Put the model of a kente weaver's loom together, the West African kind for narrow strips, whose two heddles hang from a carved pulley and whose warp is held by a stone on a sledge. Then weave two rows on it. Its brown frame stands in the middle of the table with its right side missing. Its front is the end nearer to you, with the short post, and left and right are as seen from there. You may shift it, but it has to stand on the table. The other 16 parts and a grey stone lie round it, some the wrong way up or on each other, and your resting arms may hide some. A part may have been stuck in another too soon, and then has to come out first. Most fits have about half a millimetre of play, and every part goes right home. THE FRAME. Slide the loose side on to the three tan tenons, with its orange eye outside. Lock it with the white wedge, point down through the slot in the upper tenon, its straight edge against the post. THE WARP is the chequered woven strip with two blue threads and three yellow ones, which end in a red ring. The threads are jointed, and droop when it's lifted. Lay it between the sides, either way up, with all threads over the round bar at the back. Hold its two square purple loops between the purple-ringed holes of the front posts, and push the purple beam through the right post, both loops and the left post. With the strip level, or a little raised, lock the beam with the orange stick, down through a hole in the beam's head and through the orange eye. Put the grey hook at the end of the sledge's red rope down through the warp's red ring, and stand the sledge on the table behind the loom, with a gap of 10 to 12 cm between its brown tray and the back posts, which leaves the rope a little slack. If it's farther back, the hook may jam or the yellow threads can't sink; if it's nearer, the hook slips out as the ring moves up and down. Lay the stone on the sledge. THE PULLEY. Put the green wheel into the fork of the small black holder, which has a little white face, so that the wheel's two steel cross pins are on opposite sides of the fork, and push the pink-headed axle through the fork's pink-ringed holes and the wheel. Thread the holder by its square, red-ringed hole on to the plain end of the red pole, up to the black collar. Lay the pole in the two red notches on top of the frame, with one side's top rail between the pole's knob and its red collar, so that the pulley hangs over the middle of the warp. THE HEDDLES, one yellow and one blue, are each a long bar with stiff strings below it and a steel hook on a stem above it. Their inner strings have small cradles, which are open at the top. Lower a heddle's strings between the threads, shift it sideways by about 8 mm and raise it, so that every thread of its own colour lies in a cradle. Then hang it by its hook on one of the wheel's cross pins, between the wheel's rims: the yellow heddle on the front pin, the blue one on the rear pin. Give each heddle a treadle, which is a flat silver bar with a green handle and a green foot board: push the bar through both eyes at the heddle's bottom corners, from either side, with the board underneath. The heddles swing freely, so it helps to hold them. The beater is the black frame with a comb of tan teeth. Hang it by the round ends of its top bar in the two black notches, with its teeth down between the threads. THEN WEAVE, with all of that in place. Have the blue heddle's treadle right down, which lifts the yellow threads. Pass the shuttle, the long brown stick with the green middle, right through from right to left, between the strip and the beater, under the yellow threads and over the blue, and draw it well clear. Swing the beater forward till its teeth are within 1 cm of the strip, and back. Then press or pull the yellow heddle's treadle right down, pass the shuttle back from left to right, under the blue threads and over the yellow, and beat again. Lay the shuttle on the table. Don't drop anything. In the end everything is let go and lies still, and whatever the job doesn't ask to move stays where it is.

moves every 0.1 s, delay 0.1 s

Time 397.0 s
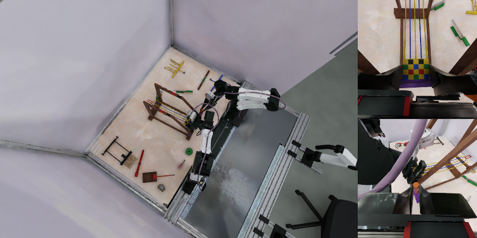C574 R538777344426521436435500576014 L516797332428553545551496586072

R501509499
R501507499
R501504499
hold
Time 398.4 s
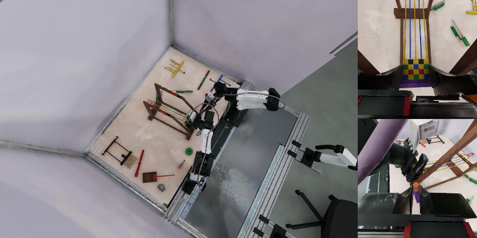C574 R538782344426521436435499576014 L516797332428553545551496586072

R501504499
R501507499
R501509499
R501507499
R501506499
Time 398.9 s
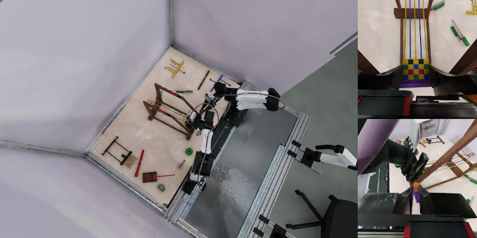C574 R538783344426520436434498575014 L516797332428553545551496586072

R501505500
R501505500
R501505500
R501505500
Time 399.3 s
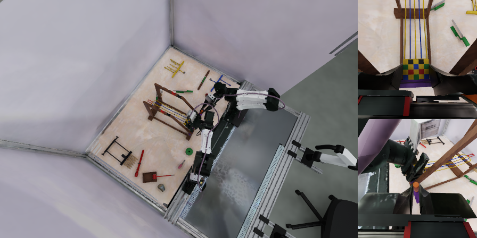C574 R538783344426519436434498575013 L516797332428553545551496586072

R501505500
R501504500
R501504500
R500505500499498497490
R500506501499496496490
R501506501499496497490
R501505501500497497490
R502500500500504499490
R503496499500511500490
